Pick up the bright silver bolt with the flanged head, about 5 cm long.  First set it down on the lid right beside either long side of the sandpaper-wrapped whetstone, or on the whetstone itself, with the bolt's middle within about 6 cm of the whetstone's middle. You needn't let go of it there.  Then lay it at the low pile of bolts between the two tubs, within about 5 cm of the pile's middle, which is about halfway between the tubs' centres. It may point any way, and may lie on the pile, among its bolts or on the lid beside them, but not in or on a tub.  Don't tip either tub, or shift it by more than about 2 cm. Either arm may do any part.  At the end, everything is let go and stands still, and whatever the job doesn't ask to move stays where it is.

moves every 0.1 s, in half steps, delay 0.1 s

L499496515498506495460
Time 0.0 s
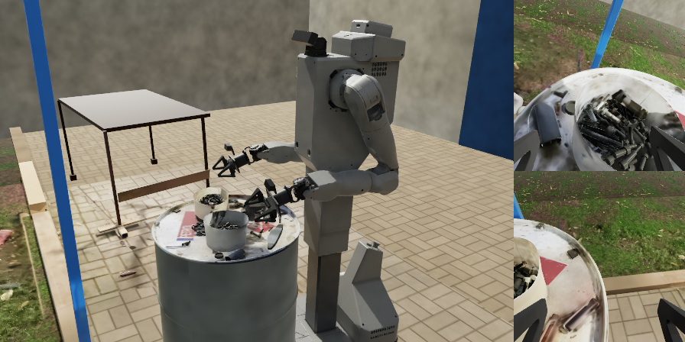C520 R454682751412533467464498593089e605675802 L497680637411531467458469585089e636675713

L498494529496510488460
L501488549492518480460e543502431
L508484558489522472478e548504409
L514492567487528467494e546504400
L510494570485530467500e529504410
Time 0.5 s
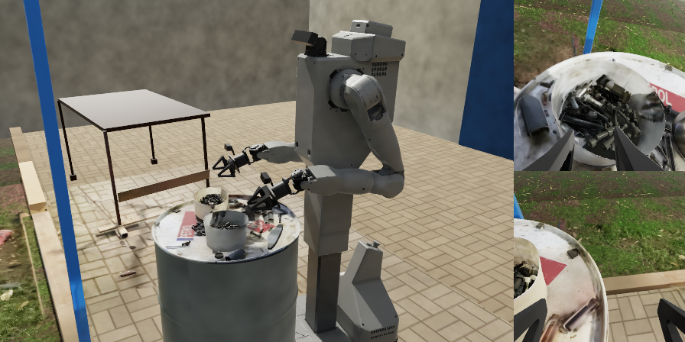C520 R454682751412533467464498593089e605675802 L497678647413543476465479591032e640675704

L505504562486528469500
L500510551487526472500
L491518548488524474500
L490520539489520479500
L492526533489520479500e481476250
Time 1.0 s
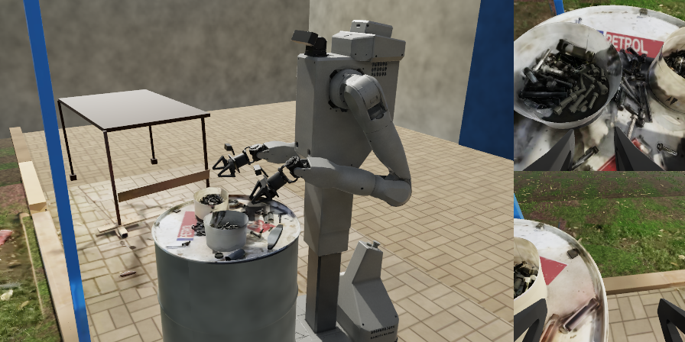C520 R454682751412533467464498593089e605675802 L497679662421561490482492598032e642677684

L495536532486520475500e467468253
L495542532488520474500e456464273
L498544523486518474500e451462298
L500542513487516476500e450464328
L500536506488514481500e454466359
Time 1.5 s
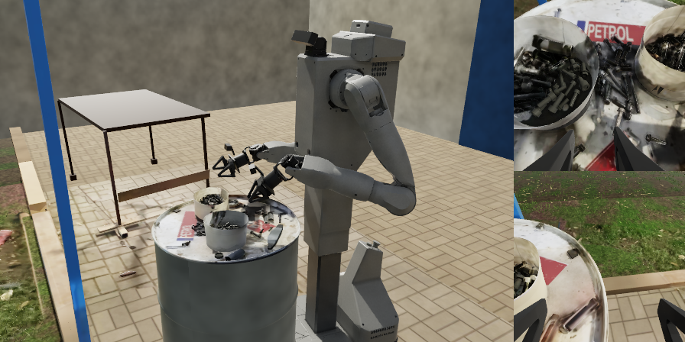C520 R454682751412533467464498593089e605675802 L495682669426567495490496599032e638674657

L498530499488512485500e459472391
L495520496492508488500e464478425
L493512495492504493500
L494506500497502497500
L500506500e489490472
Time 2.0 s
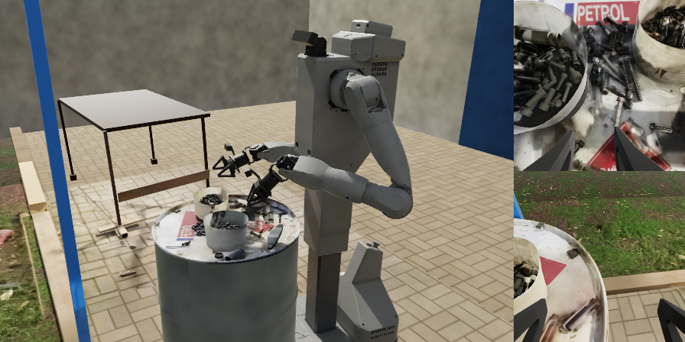C520 R454682751412533467464498593089e605675802 L494686671432573496498503600032e631670637

L503508499e494488475
L502506494
L497502486
L500504494
L500504496
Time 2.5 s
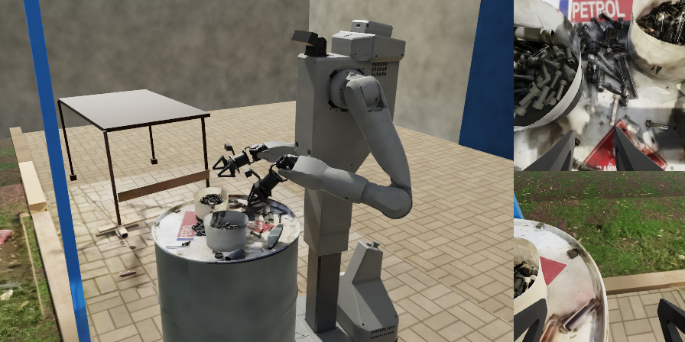C520 R454682751412533467464498593089e605675802 L495687672433574497499502600032e629669634

L501504496
L502504494
L501504496
L501504496
L501504496
L501506496
L501504496
L501504496
L501504498
L501504498
L501504496
L501504496
L501504498
hold
L501504496
L500504496
L501504498
L501504498
L501502496
L495514509496504492500
L489526524496510488500
L481538527492516480500e419478432
L477542515489518477500e395458404
L479530494487512483500e409454407
L478536490488512481500e410452415
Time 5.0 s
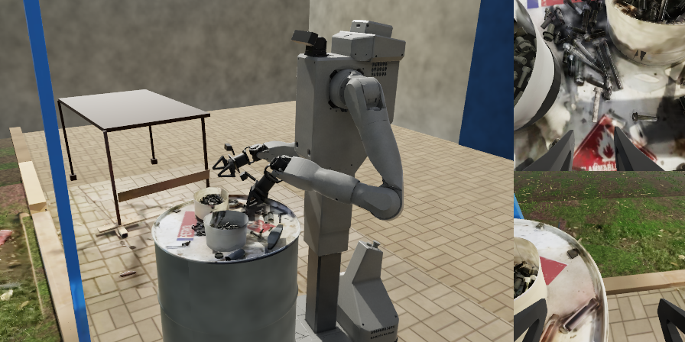C520 R454682751412533467464498593089e605675802 L493694679441581501508505600032e618667627

L480540490490512481500e414452426
L480540486491512484500e425456438
L481536482490510486500e435462450
L482526480492506488500e446468461
L484512481494502493500
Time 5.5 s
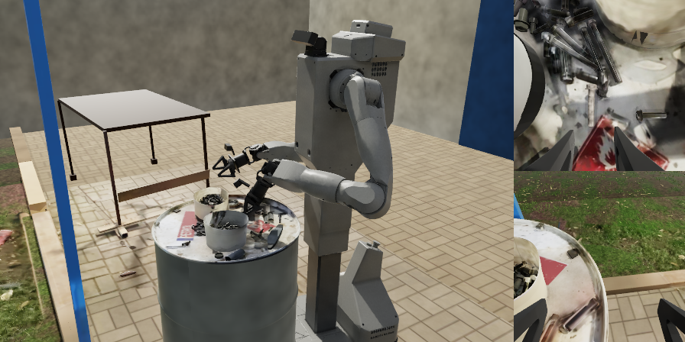C520 R454682751412533467464498593089e605675802 L491703680453588502519508598032e604659614

L488506487
L494512493498502499500e476474472
L500520496e472468466
L494514487499502497500
L482500474
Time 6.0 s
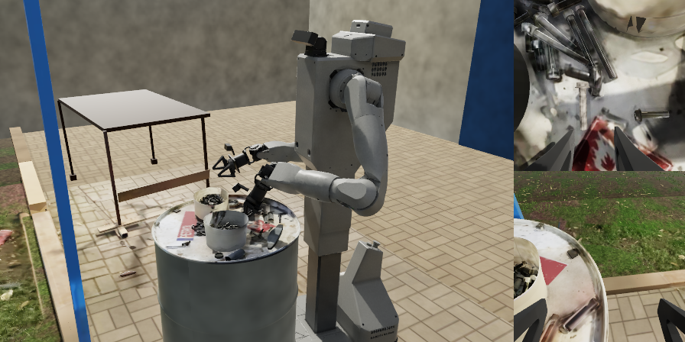C520 R454682751412533467464498593089e605675802 L491707681456590502522508597032e597655610

L492502488e483482483
L501504496e486484486
L500502494
L490496486
L499500491
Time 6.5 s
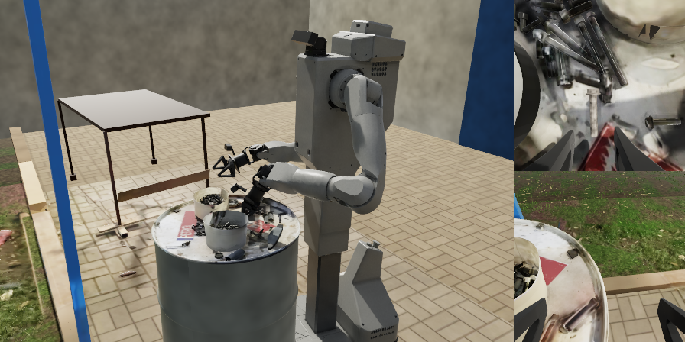C520 R454682751412533467464498593089e605675802 L489707679455589502521509597032e594652607

L500502494
L502502494
L502502494
L501502496
L500504494
L500504494
L502502494
L501502496
L501502496
L500502496
L501502496
L501502496
L501502496
L501502496
L500502496
L500502496
L500502496
L501502496
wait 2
L497506497
L494512498
L494514498e477484487
L494512500e472478483
L488506498500498500500
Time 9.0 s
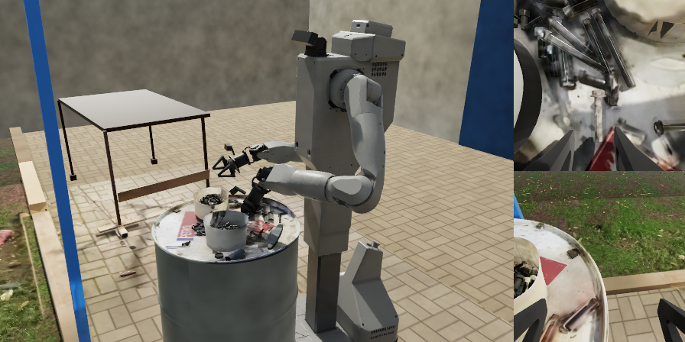C520 R454682751412533467464498593089e605675802 L489710679456590501521509597032e593650606

L483502489
L493512495e480484490
L497514501e477480487
L492508497
L483502489
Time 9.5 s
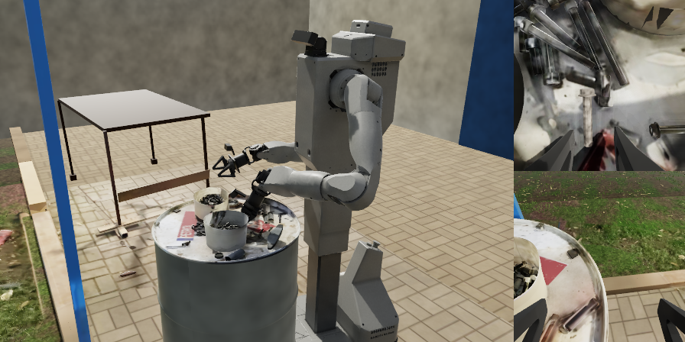C520 R454682751412533467464498593089e605675802 L488713679457590501521509597032e588647604

L494512493
L498514499e484488492
L499514502e482484491
L496510499
L488504491
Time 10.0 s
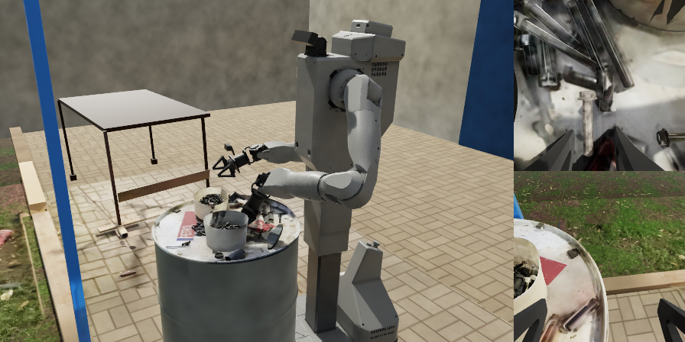C520 R454682751412533467464498593089e605675802 L488716679456590501521509597032e586646603

L495510496
L499514502
L499514502e486492497
L501510503e487490495
L500500500500500500500
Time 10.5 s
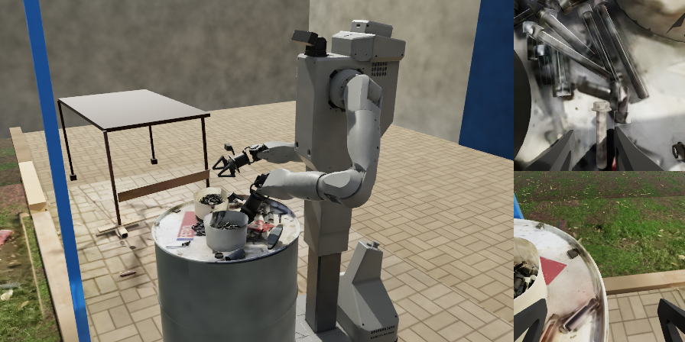C520 R454682751412533467464498593089e605675802 L486716677454589499520511597032e585645602

L500500500
L501502503
L501502503
L504502506501502498468
L505502510501502498468
L504502508500500500484
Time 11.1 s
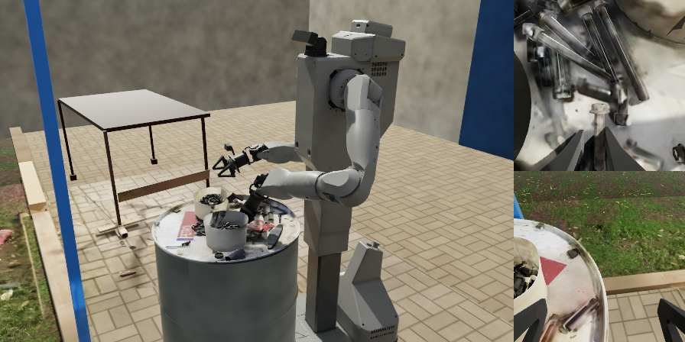C520 R454682751412533467464498593089e605675802 L486716677454589499520511597012e584644602

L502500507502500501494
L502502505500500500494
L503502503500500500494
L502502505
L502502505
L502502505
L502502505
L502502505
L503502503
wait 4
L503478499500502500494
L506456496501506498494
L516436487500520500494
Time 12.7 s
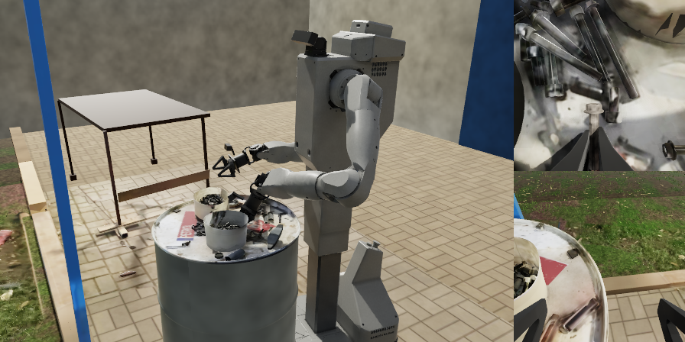C520 R454682751412533467464498593089e605675802 L487715680455589501521509597007e584643601

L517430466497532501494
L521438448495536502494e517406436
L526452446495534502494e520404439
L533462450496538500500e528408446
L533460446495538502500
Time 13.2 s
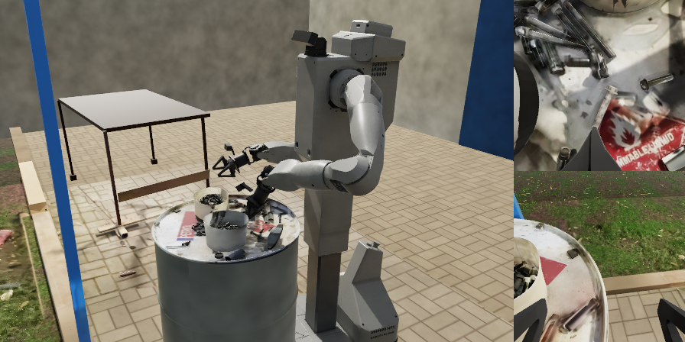C520 R454682751412533467464498593089e605675802 L496704676460590515549508587000e588629591

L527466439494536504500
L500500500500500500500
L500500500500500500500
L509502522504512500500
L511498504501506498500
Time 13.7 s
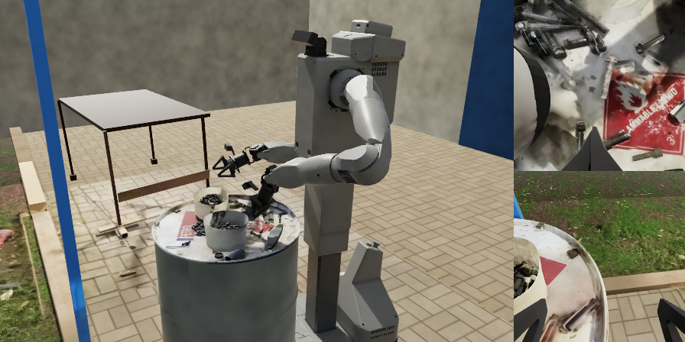C520 R454682751412533467464498593089e605675802 L502702672463590521564508576000e593619585

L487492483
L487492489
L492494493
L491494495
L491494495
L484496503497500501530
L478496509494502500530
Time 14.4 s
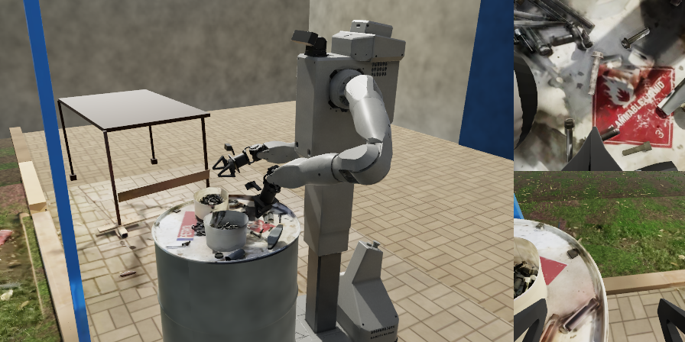C520 R454682751412533467464498593089e605675802 L503702671464591521565508575004e592619586

L463500520491504497522
L455502530489504496505
L459500525492504499500
L469504521494504498500
L476508508493504495500
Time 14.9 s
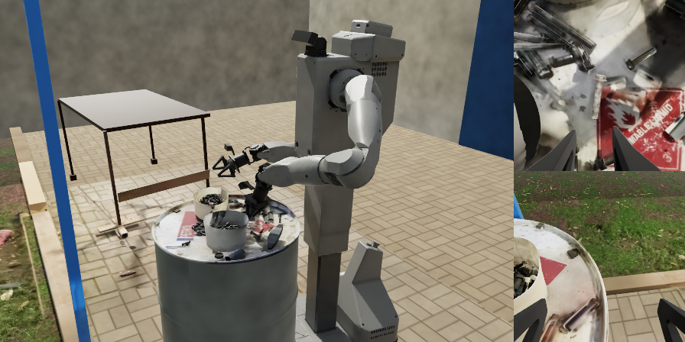C520 R454682751412533467464498593089e605675802 L496704677467593515568512573030e582623589

L476510502492502497500
L476504506494502500500
L478500507494502500500
L479496505
L475498499
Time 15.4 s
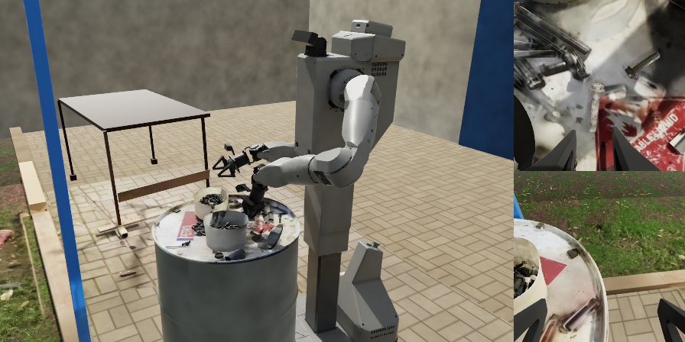C520 R454682751412533467464498593089e605675802 L494707678472595511570512571030e574623591

L480504497
L487504495498500499500
L490500498
L494496500
L494496498
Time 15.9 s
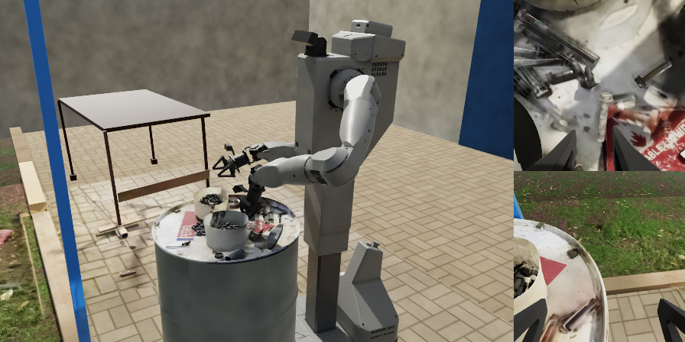C520 R454682751412533467464498593089e605675802 L492708678471595510570513570030e571623592

L495496496
L494496498
L495496496
L495498496
L497498497
L496498499
L496498499
L496498499
L495498496
L494498498
L496498499
L498498499
hold
L498498499
hold
L498498499
L497504501
L498510506
L500510506
L502512507
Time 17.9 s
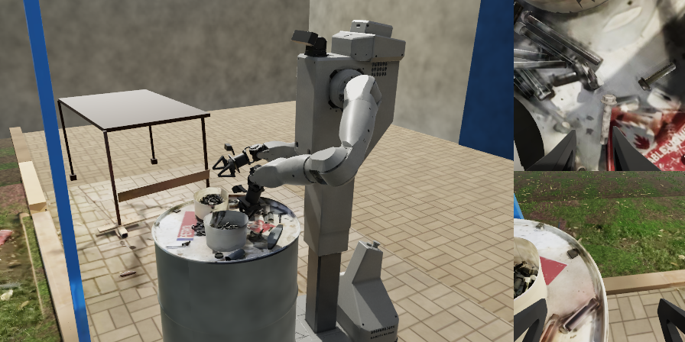C520 R454682751412533467464498593089e605675802 L491708678471595510570514570030e571623593

L502516505
L502518505
L504518506
L502516505
L503516503
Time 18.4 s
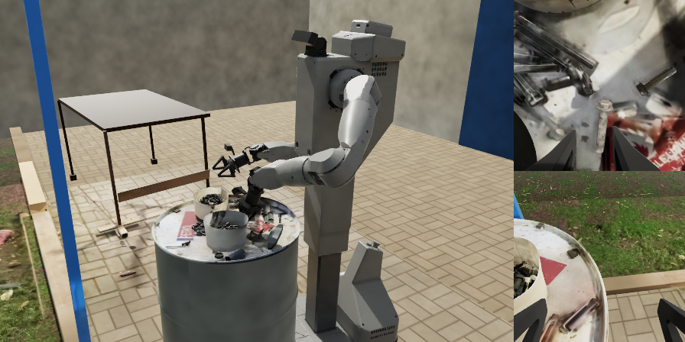C520 R454682751412533467464498593089e605675802 L491711679472595510570513570030e570625593

L501516503
L501516503
L501516503
L503516503e506516507
L503516503e508518507
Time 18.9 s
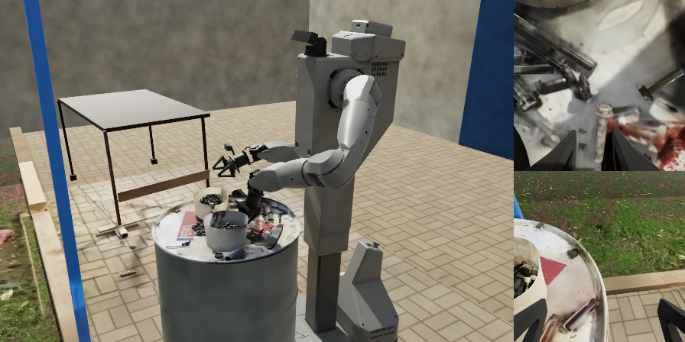C520 R454682751412533467464498593089e605675802 L490714679471595510570514570030e570626594

L506518502
L503514503
L499512502
L499512502
L500500500
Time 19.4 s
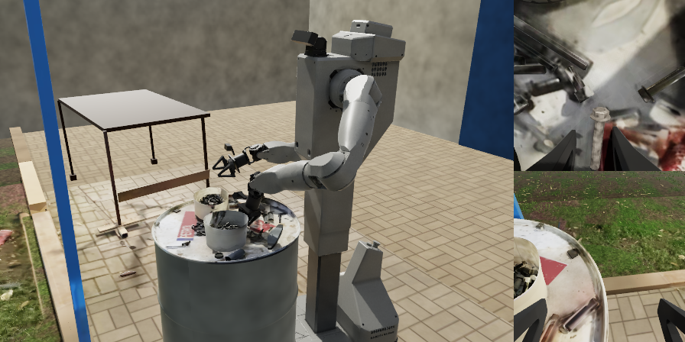C520 R454682751412533467464498593089e605675802 L491716679471595510570514570030e570628595

hold
L502500501
hold
L502502501500500500471
L504504501500500500471
L504504501500500500485
L504504501500500500494
L504504501500500500494
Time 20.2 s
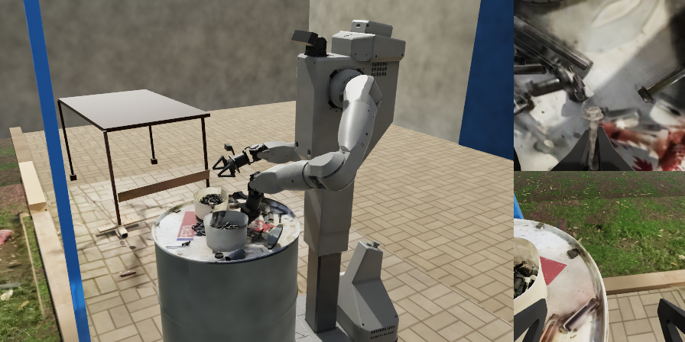C520 R454682751412533467464498593089e605675802 L491716679471595510570514570008e570628595

L504504501501500498494
L504504501
hold
L504494501
L504486501
L510472497503506503494
L515460495504514506494
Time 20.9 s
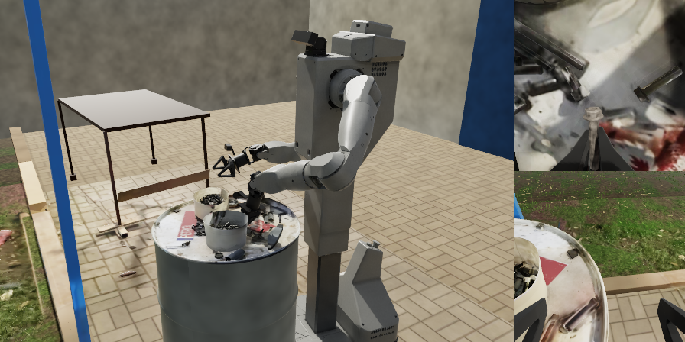C520 R454682751412533467464498593089e605675802 L492716681472595511571513570008e571627594

L519454477506520507494
L519452466505522508494e550454463
L522456459505524508494e564460464
L534468459506526507494
L548480458506526502494
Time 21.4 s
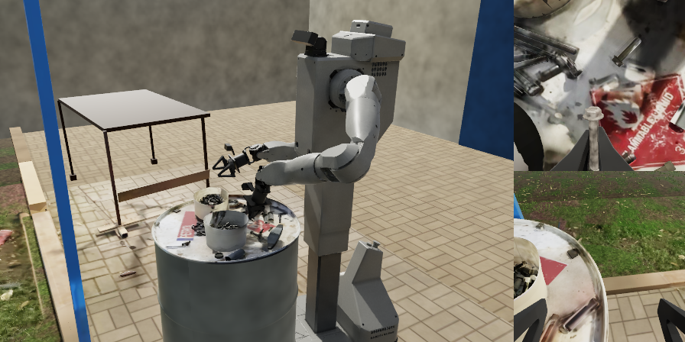C520 R454682751412533467464498593089e605675802 L499706676470593522583514554008e580618587

L538476454503526503494e567466476
L521470450500526504494e566476482
L533482452499526502494
L554500458498526495494
L542494456494526498494
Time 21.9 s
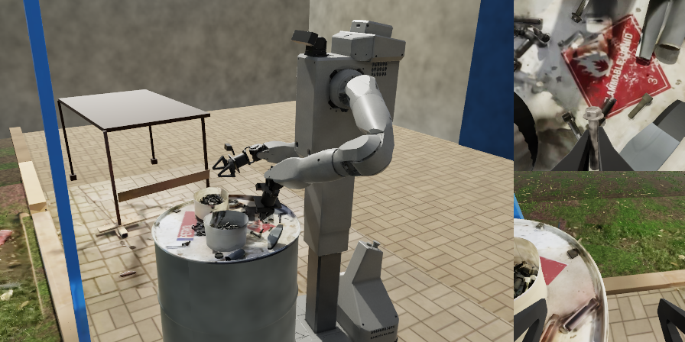C520 R454682751412533467464498593089e605675802 L511703667479593531595511531008e594610582

L521492450491526501494e546496498
L520496452489526500494e544506501
L535522457488528498494e539514504
L549544467490520492494
L532536476491514495494
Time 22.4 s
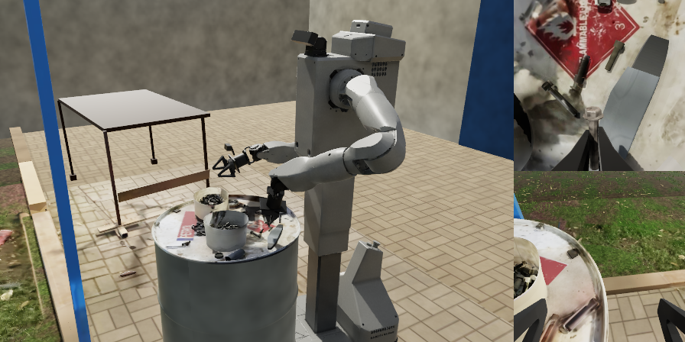C520 R454682751412533467464498593089e605675802 L517704657486595527599513506007e602608581

L508520484496508500494
L493514489e516526508
L498516493e520532510
L510524497e519532511
L523532500500502494494
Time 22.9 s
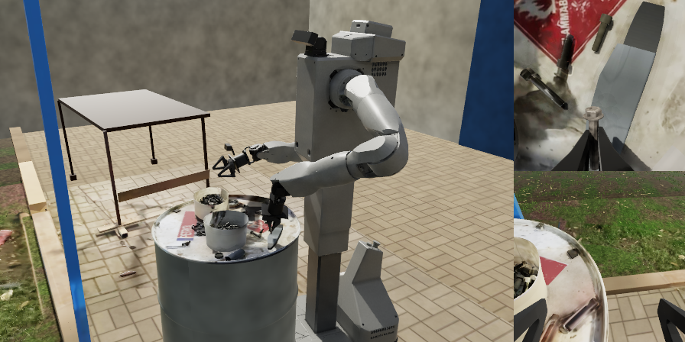C520 R454682751412533467464498593089e605675802 L518708653486596525599514501007e605610582

L519528501
L502516501
L494510500
L490506498e504512506
L492504499e505512504
